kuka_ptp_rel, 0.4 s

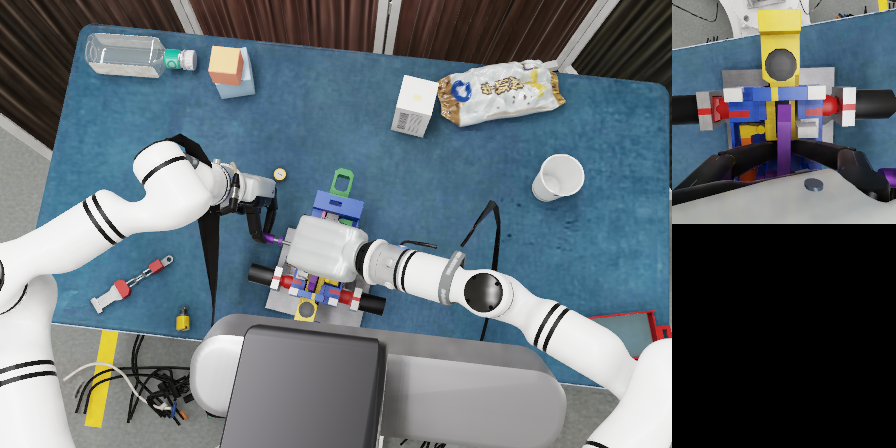R joints 56 -81 39 -92 152 13 98, 329 28 144, -19 4 -98, 15 99 1, 9, tips -10 83 126, -8 117 132, -15 88 81, -33 87 76, -52 92 73. L joints -64 -82 -65 -76 -79 75 135, 367 116 146, -71 -27 -65, 69 -7 -72, 13, tips -7 80 135, -5 117 142, 6 89 89, 23 90 84, 42 97 82. Camera 197 -20 1105, 21 3 -98, 13 -99 0

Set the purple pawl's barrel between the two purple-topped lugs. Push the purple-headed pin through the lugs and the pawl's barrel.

R: GRIP(0.6)
L: PTP_REL {A1 -0.02, A2 -0.57, A3 0.23, A4 0.44, A5 0.37, A6 -0.36, A7 0.11}
L: GRIP(0.0)
